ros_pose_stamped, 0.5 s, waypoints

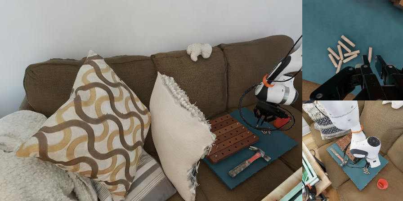R 463 -292 89, 0 1 -100, 91 42 0, 18. Camera 1 733 880, 70 -37 -60, -43 -90 5
pose: {position: {x: 0.4630, y: -0.2922, z: 0.0895}, orientation: {x: -0.538, y: -0.843, z: -0.002, w: 0.003}}
gripper: {position: 0.0182}

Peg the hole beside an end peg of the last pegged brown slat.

pose: {position: {x: 0.4624, y: -0.2848, z: 0.0590}, orientation: {x: -0.547, y: -0.837, z: -0.001, w: -0.003}}
gripper: {position: 0.0183}
